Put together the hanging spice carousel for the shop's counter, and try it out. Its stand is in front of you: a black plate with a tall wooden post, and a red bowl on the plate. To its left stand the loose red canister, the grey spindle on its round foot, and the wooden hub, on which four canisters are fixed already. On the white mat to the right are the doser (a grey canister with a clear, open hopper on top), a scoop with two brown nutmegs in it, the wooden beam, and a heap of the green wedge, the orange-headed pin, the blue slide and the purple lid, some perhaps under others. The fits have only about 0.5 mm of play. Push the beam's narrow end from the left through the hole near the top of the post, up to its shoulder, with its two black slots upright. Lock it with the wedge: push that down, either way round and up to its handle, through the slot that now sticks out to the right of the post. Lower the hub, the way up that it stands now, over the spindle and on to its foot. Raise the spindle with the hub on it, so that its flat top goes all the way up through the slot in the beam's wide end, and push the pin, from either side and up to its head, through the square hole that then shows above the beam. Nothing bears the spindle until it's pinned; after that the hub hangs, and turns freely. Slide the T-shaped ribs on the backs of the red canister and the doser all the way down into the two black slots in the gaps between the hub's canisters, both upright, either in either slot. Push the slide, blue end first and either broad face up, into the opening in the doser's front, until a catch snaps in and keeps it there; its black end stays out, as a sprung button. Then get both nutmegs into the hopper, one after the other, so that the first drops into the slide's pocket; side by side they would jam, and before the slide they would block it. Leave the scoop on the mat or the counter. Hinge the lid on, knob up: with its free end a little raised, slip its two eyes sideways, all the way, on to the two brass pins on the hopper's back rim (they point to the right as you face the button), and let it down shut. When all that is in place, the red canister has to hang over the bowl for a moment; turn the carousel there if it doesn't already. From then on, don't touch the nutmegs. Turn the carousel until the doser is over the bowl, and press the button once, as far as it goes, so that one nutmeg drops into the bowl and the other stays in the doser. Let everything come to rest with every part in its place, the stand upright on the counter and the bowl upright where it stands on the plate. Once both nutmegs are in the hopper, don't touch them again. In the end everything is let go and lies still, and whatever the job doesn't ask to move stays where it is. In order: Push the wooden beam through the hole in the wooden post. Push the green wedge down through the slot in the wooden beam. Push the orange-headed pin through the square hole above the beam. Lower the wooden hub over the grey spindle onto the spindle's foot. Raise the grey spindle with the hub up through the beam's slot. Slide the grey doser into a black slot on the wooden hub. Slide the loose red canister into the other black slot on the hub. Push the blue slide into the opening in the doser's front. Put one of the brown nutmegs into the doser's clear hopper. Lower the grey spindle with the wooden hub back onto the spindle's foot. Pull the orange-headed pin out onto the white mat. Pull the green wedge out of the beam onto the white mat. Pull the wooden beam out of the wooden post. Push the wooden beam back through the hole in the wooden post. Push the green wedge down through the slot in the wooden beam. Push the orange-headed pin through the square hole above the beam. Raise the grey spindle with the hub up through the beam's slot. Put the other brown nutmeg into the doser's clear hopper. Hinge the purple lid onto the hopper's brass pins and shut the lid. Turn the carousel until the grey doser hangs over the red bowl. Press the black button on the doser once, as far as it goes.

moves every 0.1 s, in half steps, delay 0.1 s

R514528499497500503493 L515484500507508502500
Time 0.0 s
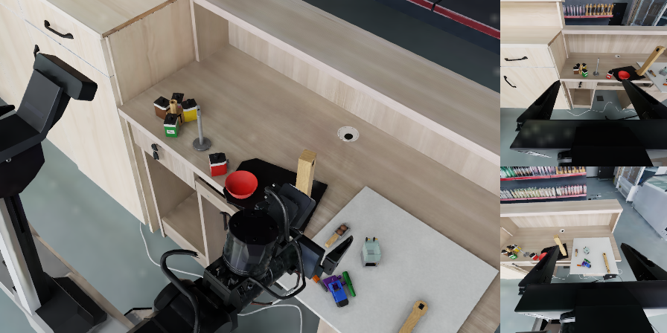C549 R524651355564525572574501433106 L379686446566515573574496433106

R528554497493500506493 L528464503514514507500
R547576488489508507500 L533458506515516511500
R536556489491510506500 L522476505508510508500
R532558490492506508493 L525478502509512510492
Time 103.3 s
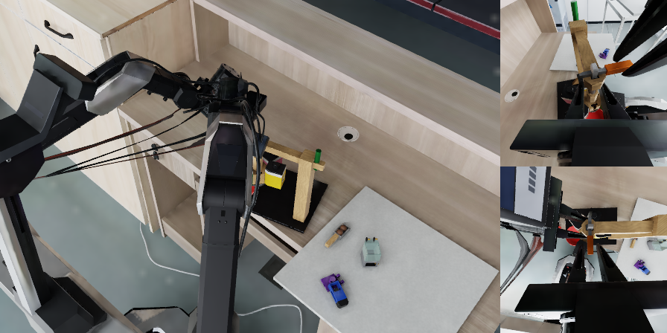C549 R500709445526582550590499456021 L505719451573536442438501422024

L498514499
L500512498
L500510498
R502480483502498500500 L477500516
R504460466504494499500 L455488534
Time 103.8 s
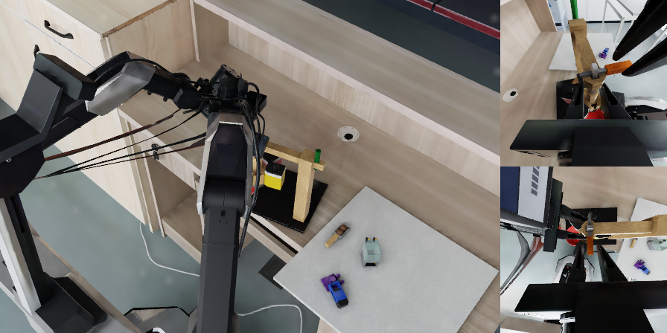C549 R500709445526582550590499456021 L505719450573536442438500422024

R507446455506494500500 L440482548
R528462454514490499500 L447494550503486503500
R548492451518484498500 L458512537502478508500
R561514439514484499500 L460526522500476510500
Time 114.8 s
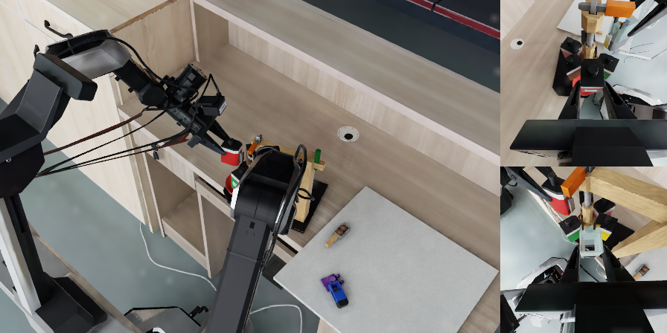C549 R506725432485559580599504515034 L486725458575559468464495407034

R497494519 L506500500
R498494517 L506502499
R498494515 L506502499
R499494511 L504502499
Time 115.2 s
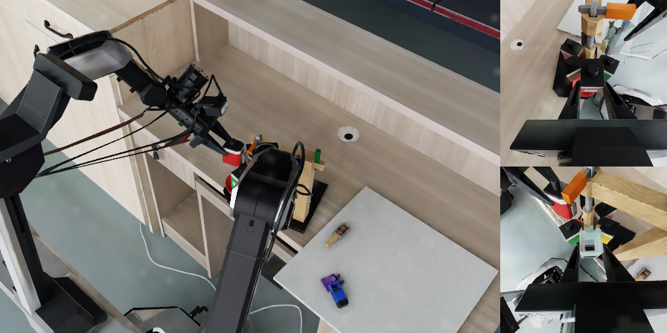C549 R505725434485559580599504515034 L487725457575559468464496407034

R500494506
R501494504
R501492504
R501492504
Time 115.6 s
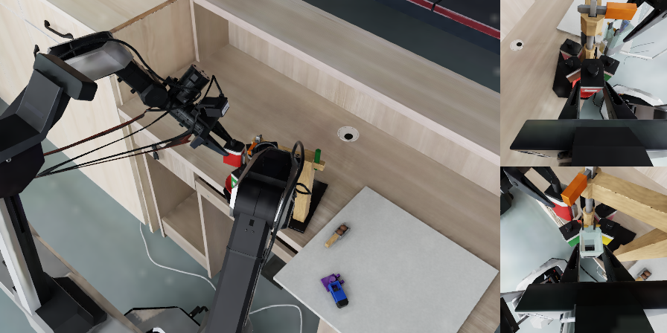C549 R505725435485559580599504515034 L487725457575559469464496407034

R501492504
R501494504
R500496502
hold
hold
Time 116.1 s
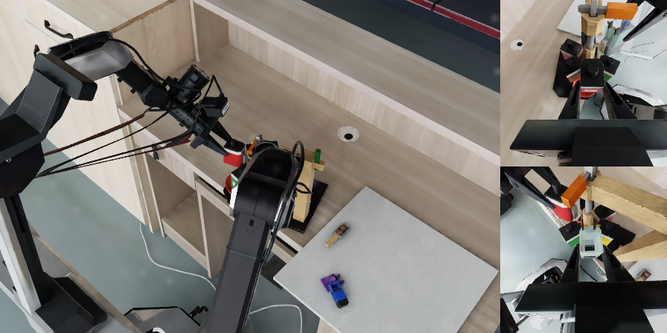C549 R505725435485558580599504515034 L487725458575559469464496407034

L505506497500496500490
L509510494501494498490
L508512490501496498490
L501518489
L502518493500498500490
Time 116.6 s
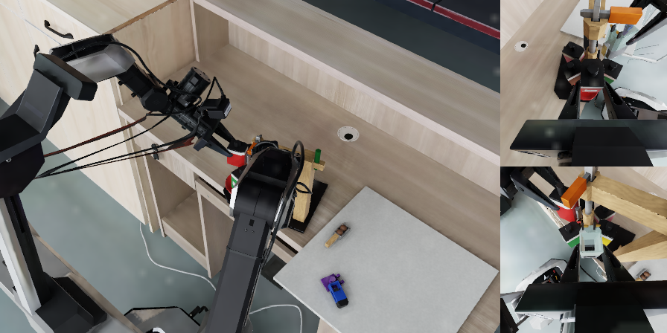C549 R505725435485558580599504515034 L489726457577558472467498406034

L503514495
L503510497
L506506499
L504504499
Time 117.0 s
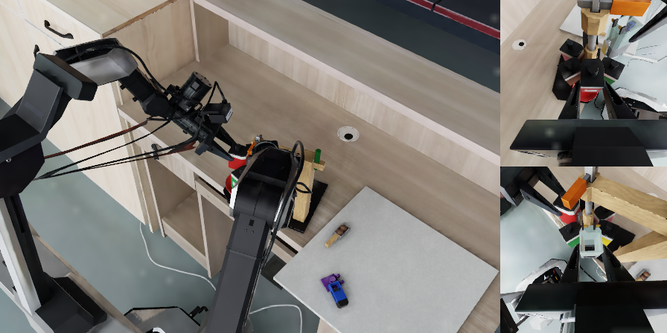C549 R505724435485558580599504515034 L490728456577558472468497405034

hold
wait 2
L498506499
L497512497
L497514497
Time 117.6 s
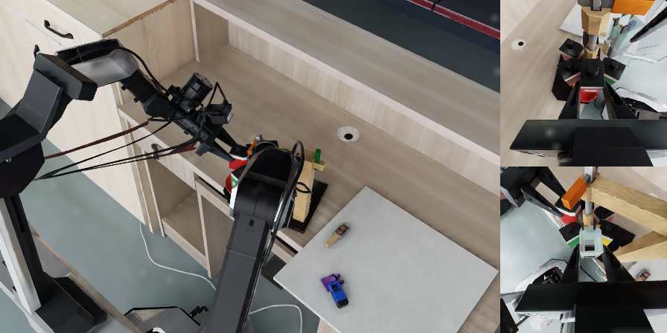C549 R505724435485558580599504515034 L490728456577557473468498405034

L495518497
L496520499
L496516501
L496516501
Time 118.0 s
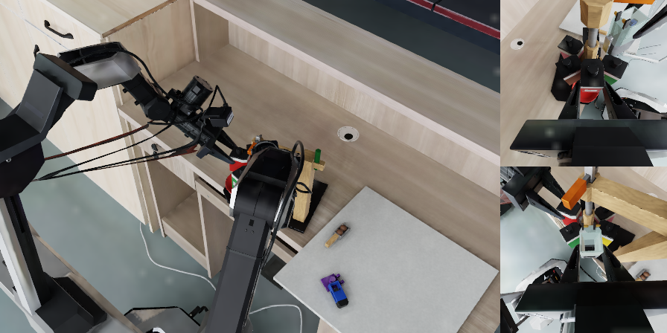C549 R505724435485558580599504515034 L490731456577558473468498405034

L496516501
L496514501
L496516501499498502490
L496516501
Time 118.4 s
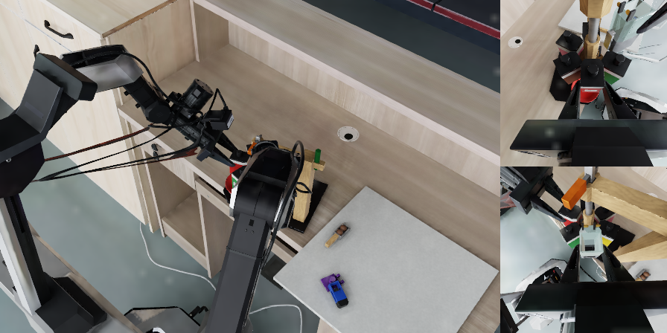C549 R505724435485558580599504515034 L490733456577558473468498405034

L496514501
L496512501
L496510501
L497510503
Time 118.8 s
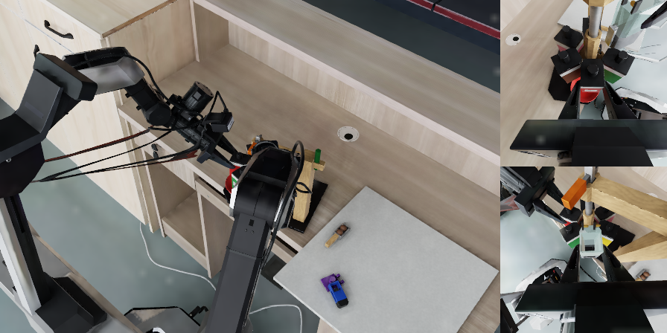C549 R505724435485558580599504515034 L490735456577558473469497405034

L497510503
L494508501
L494508501
L494508501
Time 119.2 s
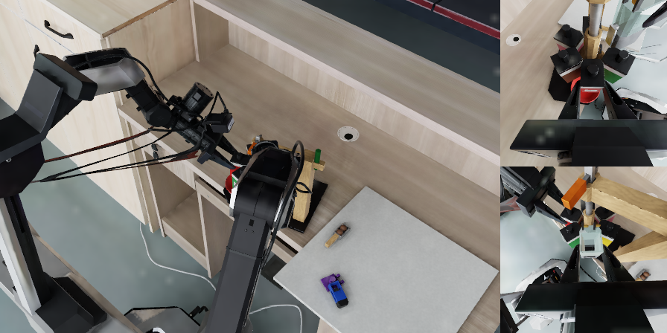C549 R505724435485558580599504515034 L490735456577557473469498405034

L494508501
L494508501
L496508499
L498506499
L498504499
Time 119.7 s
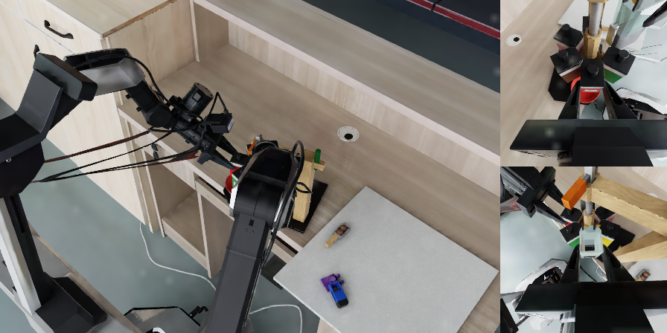C549 R505724435485558580599504515034 L490735456577557473469498405034

L498504500
L498504500
L498504500
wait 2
R500504506501498496490
R499508513500498494490
R500512515500498494490
R500512515
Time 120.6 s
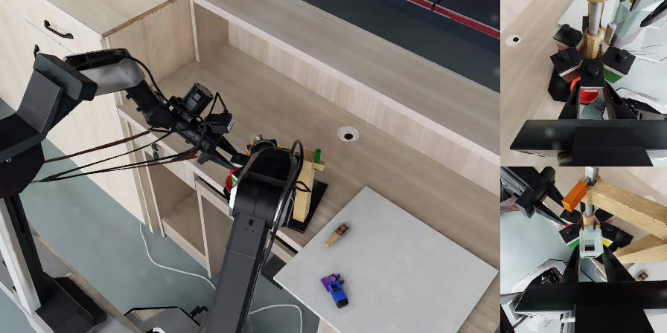C549 R505724437487558581599500516034 L490736456577557473468498405034

R498512509
R500512506
R500512506
R500512508
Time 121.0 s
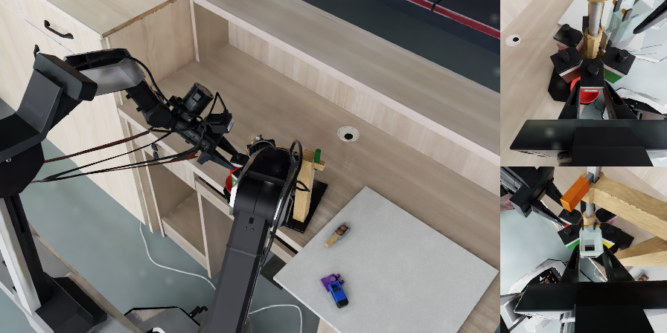C549 R505726438487558580599500516034 L490736456577557473468498405034

R500508506
R499506504
R500504502
R500504502
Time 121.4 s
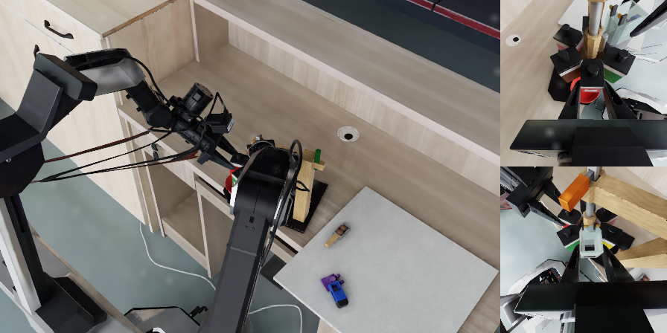C549 R505727438487558580599500516034 L490736456577557473468498405034

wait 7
R500502500
R498506499
R500508498
R499510496
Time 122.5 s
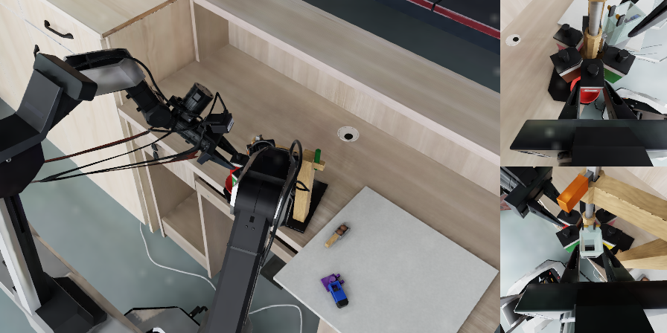C549 R505727439487557581599499516034 L490736456577557473468498405034

R499514496
R499518496
R499520494
R500520494
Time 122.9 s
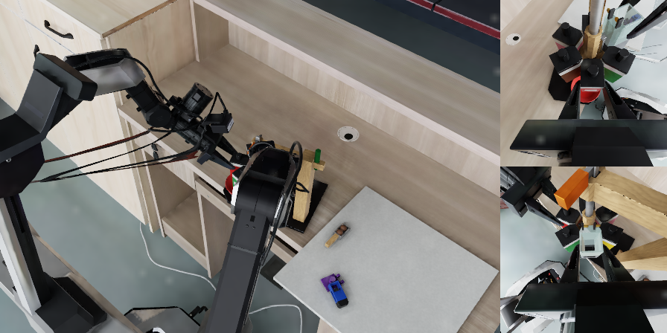C549 R505729439487557581599499516034 L490736456577557473469498405034

R500524494
R503520495
R503520495
R500522494
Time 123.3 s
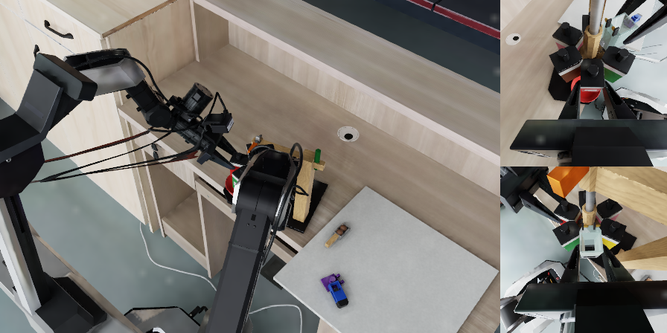C549 R505732439487557581599499516034 L490736456577557473469498405034

R500520494
R500518494
R501516496
R501514496
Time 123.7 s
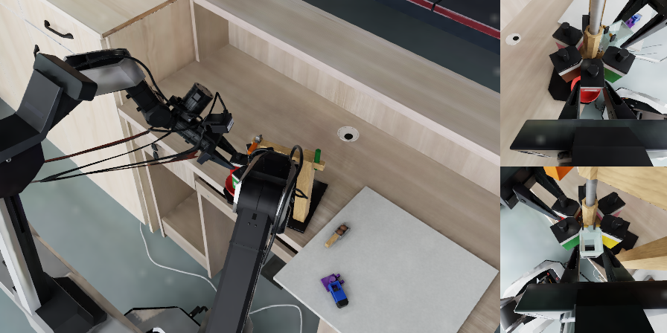C549 R505734439488557581599499516034 L490736456577557473469498405034

R500514494
R500510494
R501506496
R501506496
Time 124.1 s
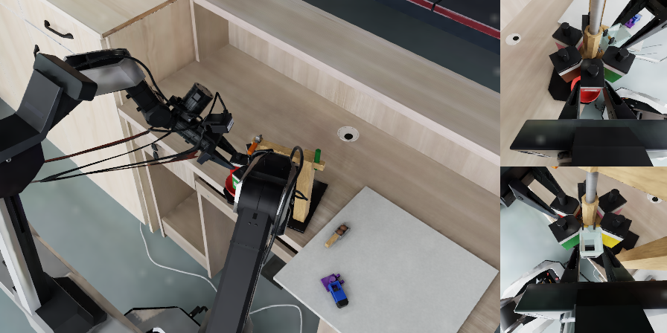C549 R505735439488557581599499516034 L490736456577557473469498405034

R500506494
R500506494
R501506496
R501506496
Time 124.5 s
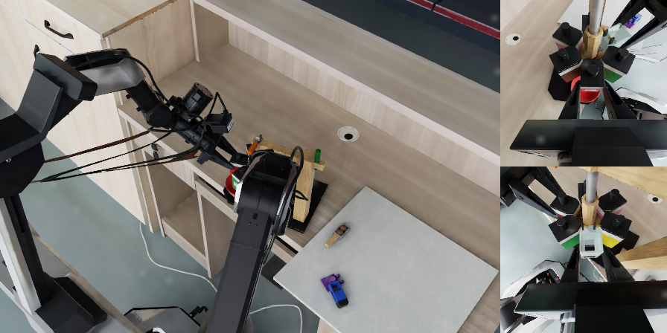C549 R505735439487557581599499516034 L490736456577557473469497405034

R501504496
R501504498
R501502498498500499515
R501502498498500499515
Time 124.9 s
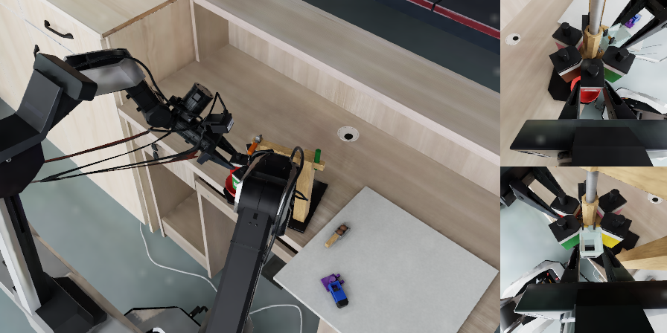C549 R505735439487557581599499517034 L490736456577557473469497405034

R500502500498500500512
R501496504
R501496504
hold
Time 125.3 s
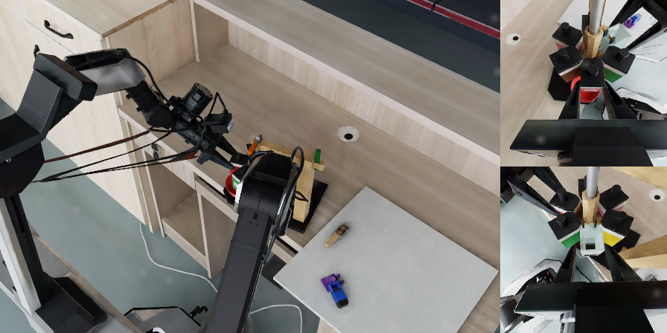C549 R505736438487558580599499517047 L490736456577557473469497405034

hold
R508470467
R518444434
R537458425502498500500
R548484436506498499500
R550516438502498500500
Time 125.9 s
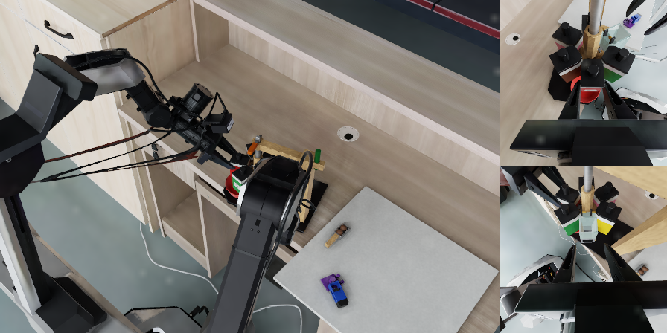C549 R509730428485558580598499519047 L490736456577557473469497405034

R530520455
R531520457498500500500
R533522451500496500500
R547530439498498500500
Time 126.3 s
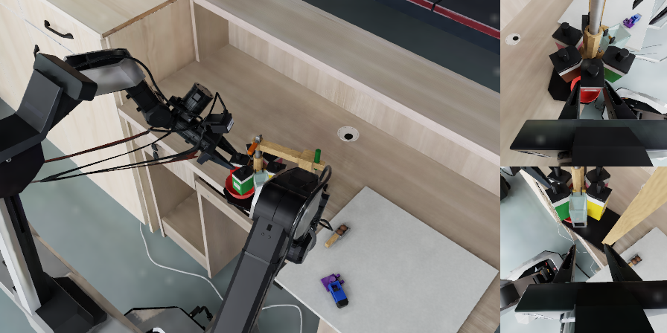C549 R516733418483557580597498523047 L490736456577557473469497405034

R535522458
R533522459497500503500
R533524451499494502500
R546530437497498503500
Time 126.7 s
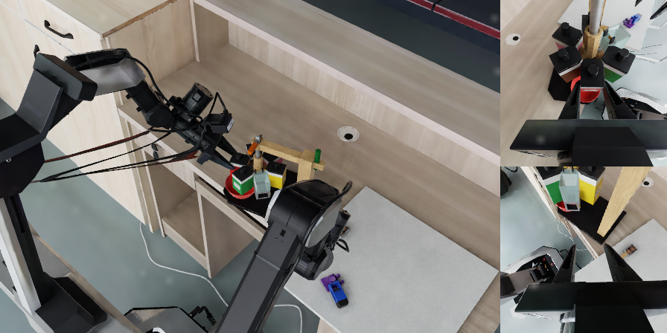C549 R523737410480557580597498526047 L490736456577557473469497405034

R532524455
R531522457499500502495
R531522451500494502495
R549530438499498502500
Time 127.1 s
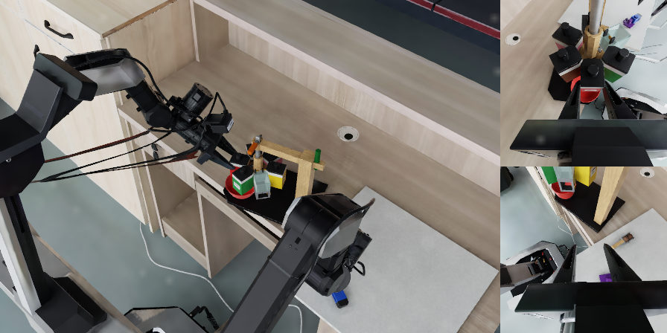C549 R529741400477557579596499529043 L490736456577557473469498405034

R538518462
R536518462498502500500
R534520456500496500500
R548526443500498502500
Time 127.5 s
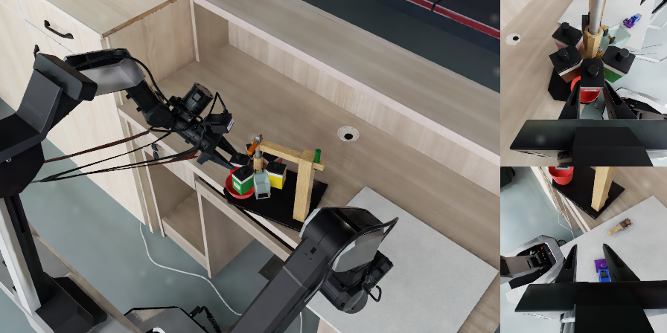C549 R535745392475558578595498531043 L490736456577557473469498405034

R535520460
R535522460499500502500
R536522454
R546526445499500502500
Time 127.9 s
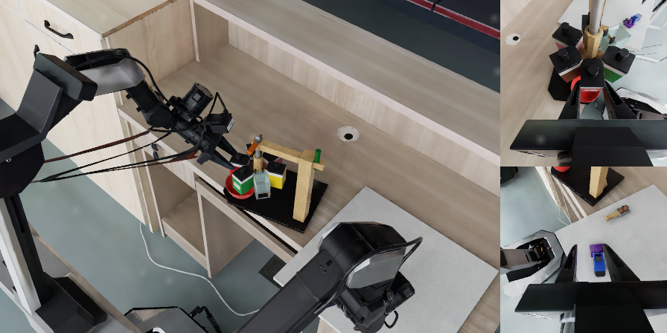C549 R542749383473558577594498534043 L490736456577557473469498405034

R533520461
R527516468499500502495
R522514472500496502495
R524514473
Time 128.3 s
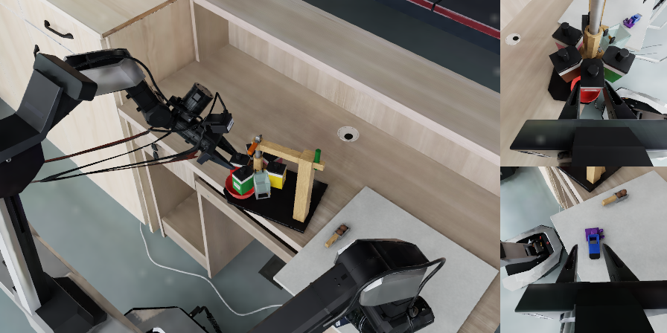C549 R547752376471558576593499536039 L490736456577557473469498405034

R523514476
R516510482
R513508484500500500500
R511506487
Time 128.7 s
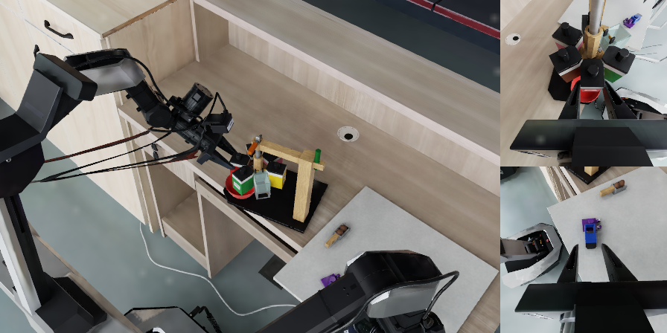C549 R550754372471558576593500536038 L490736456577557473469498405034

R510506489
R510506489500498500500
R508506492
R508506492
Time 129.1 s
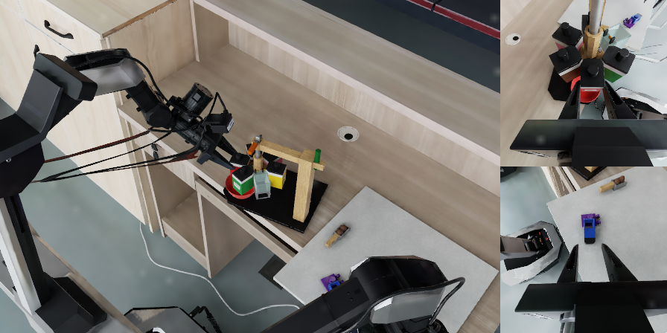C549 R552754370470558576593500537038 L490736456577557473469498405034

R505504495
hold
hold
hold
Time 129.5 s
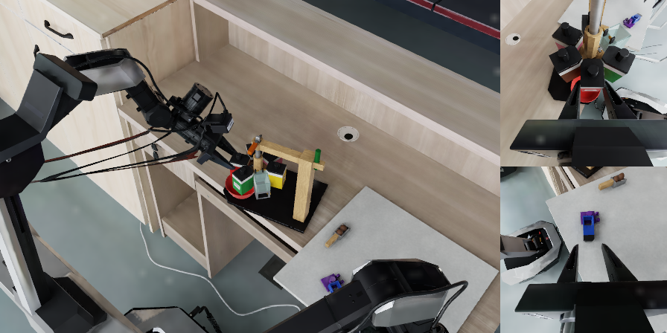C549 R553755370470558576593500537038 L490736456577557473469498405034

hold
R495514512
R489524523
R482528527500498502500
R477526524499496504500
R482520519
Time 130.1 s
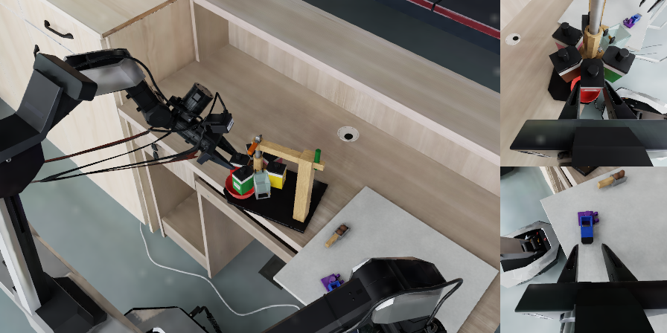C549 R552759373471558576593500536038 L490736456577557473469498405034

R487514514
R486512512
R488514511
R488514511
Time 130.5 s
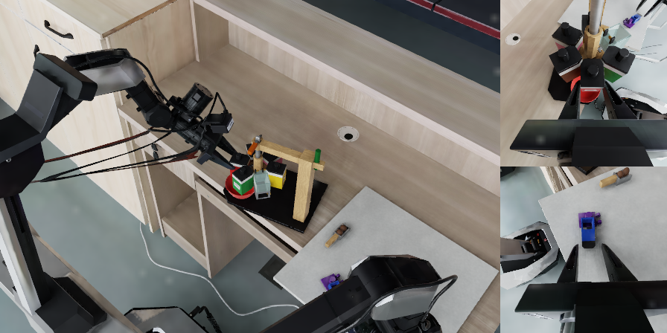C549 R551761375471558576593500536038 L490736456577557473469498405034

R488510509
R490508509
R490508509
R491506506499498502461
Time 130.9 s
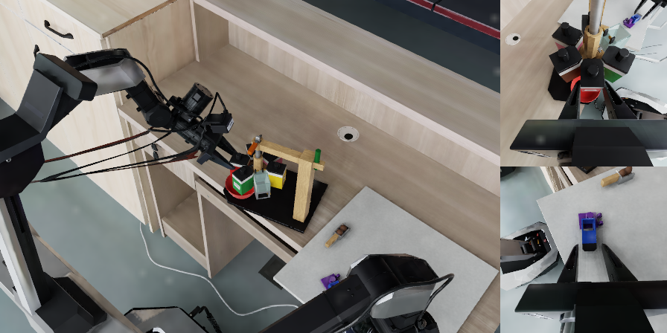C549 R550763377470558576593500536038 L490736456577557473469497405034

R491504504499498502461
R495502503500498500476
R494502501500498500477
R494502501498498500477
R495502503
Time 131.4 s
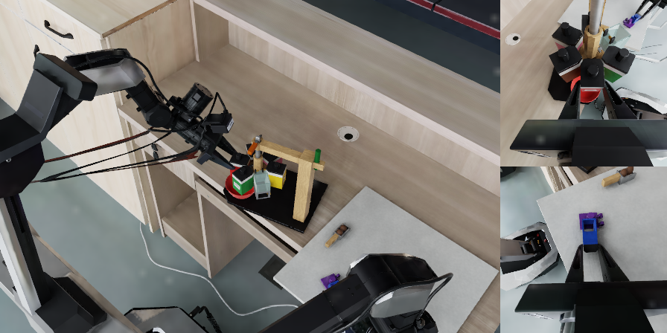C549 R550763377470557576593500537024 L490736456577557473469497405034

R495502503
R496502501
hold
hold
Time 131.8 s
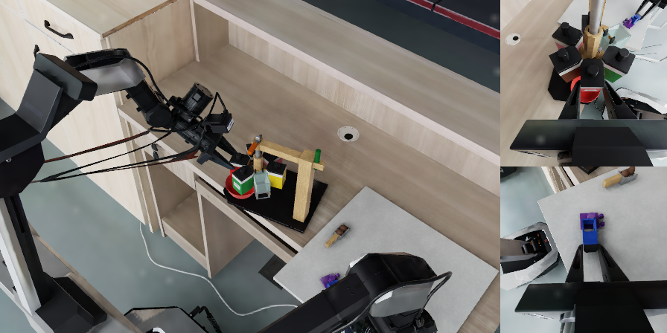C549 R549763377469558576593501537024 L490736456577557473469497405034

hold
R500476500
R500450500
R483442521501504498490
R469446543500506494490
R453458551500502494490
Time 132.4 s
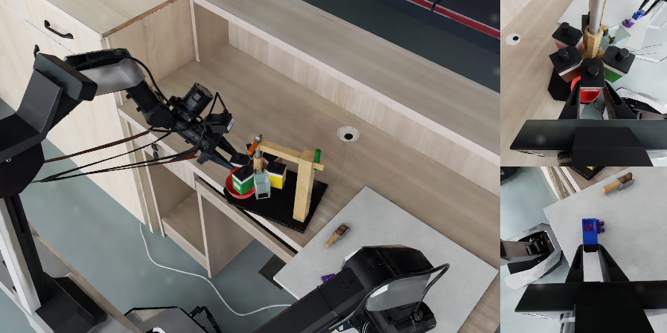C549 R546757380471560574594504534024 L490736456577557473469497405034

R450462554500502494490
R450466554499504494490
R444466555499504494490
R458472539
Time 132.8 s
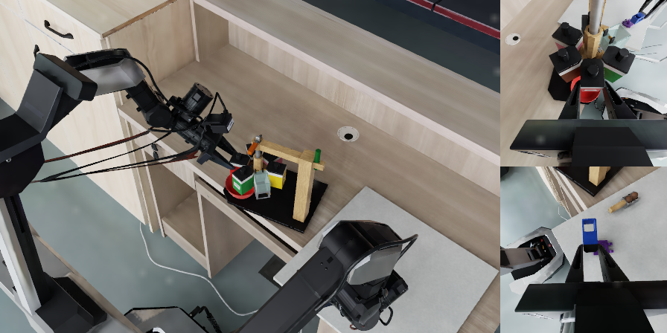C549 R538753388476564573596503529024 L490736456577557473469497405034

R456472540501498496490
R458472546499504496490
R444466557501502496490
R457472542
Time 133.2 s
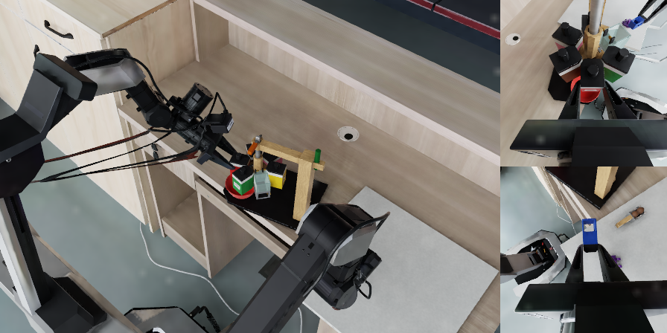C549 R528750398480567572597501525024 L490736456577557473469497405034

R458472539501500498490
R457472544497506497490
R444468555499502496490
R455472544
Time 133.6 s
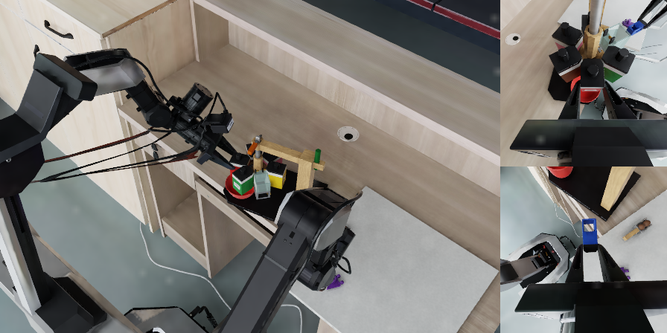C549 R522747404484569570598501522024 L490736456577557473469497405034

R461472543503500497490
R466474546501504498490
R461470551503500497490
R468472545503500497490
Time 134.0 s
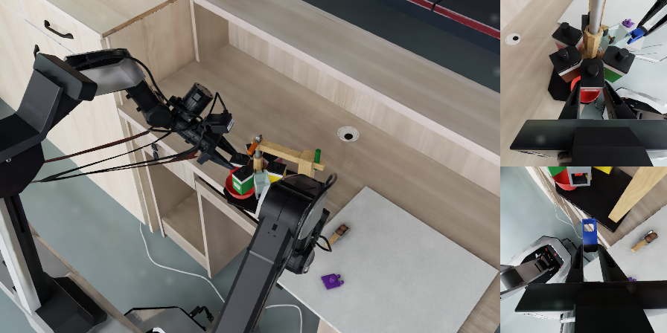C549 R513744412487571569598499520024 L490736456577557473469497405034

R479478530
R486484528
R494488526
R496490526
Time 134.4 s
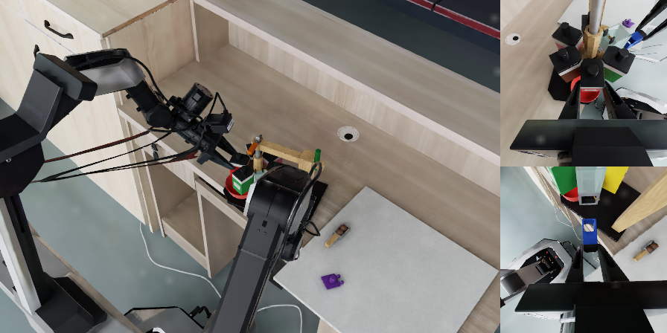C549 R510742417487571569598499519024 L490736456577557473469497405034

R495494522
R494496518500500500490
R496496517
R498494515
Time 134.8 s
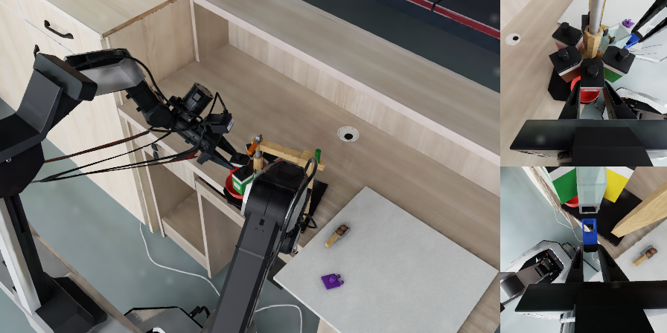C549 R509742420488572569598498519024 L490736456577557473469497405034

R499494513
R499496511
R499494511
R500494506
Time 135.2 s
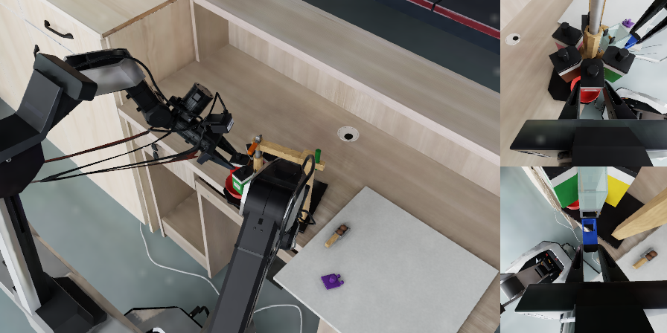C549 R508742422488571569598498519024 L490736456577557473469497405034

R501494504
R503494503
R503494503
R503494503
R503496503
R502496501
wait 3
R500500506500502502490
R499498511502504501490
R500498510
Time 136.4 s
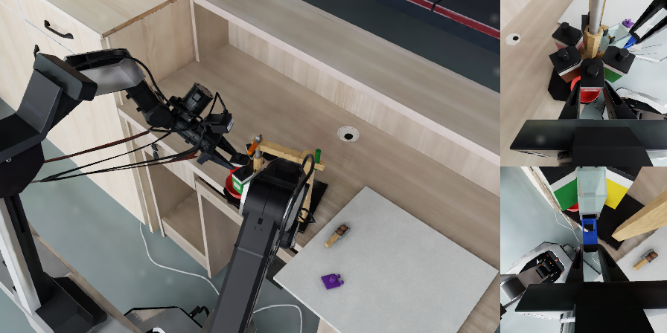C549 R509741423488571570598499518024 L490736456577557473469497405034

R499500504
R497502503
hold
hold
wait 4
